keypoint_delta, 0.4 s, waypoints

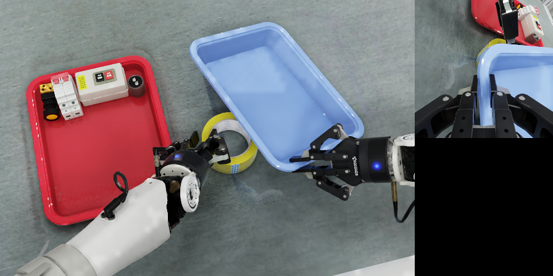R 161 893 328, -86 50 13, -18 -53 83, 16. L -5 936 399, 26 60 76, -94 34 5, 36. Camera 991, 0 92 39, 100 0 0

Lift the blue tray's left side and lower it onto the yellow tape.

R498501500498493513504510486 L494482490496502500504499500
